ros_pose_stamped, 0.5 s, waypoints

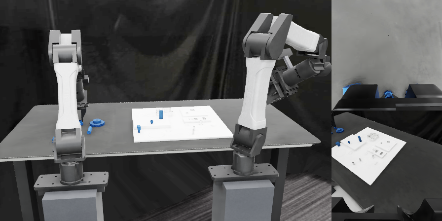R 239 -431 157, 67 46 -58, 57 -82 0, 48. L 477 298 26, 50 3 -86, 7 -100 1, 12. Camera -843 66 496, 94 -9 -32, -10 -100 0
right_pose: {position: {x: 0.2391, y: -0.4314, z: 0.1567}, orientation: {x: -0.847, y: -0.268, z: -0.438, w: 0.136}}
right_gripper: {position: 0.0475}
left_pose: {position: {x: 0.4769, y: 0.2980, z: 0.0260}, orientation: {x: -0.965, y: -0.034, z: -0.260, w: 0.006}}
left_gripper: {position: 0.0121}

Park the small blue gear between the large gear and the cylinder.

right_pose: {position: {x: 0.2391, y: -0.4313, z: 0.1569}, orientation: {x: -0.847, y: -0.268, z: -0.438, w: 0.136}}
right_gripper: {position: 0.0482}
left_pose: {position: {x: 0.4761, y: 0.2985, z: 0.0262}, orientation: {x: -0.964, y: -0.049, z: -0.261, w: 0.011}}
left_gripper: {position: 0.0314}
